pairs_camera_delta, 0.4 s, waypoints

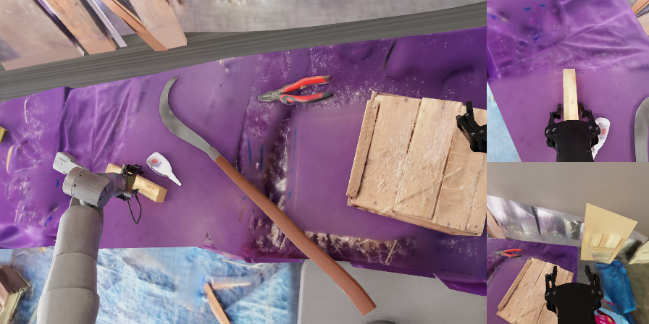R 342 -72 555, 24 -72 65, 88 -13 -47, 70. L -286 51 1109, 10 0 100, 36 -93 -4, 47. Camera 849, -48 -15 -86

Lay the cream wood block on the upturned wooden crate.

L: position x=+0 y=+0 z=+0 rotation rx=+0.0 ry=-0.1 rz=+0.0 grip=-47
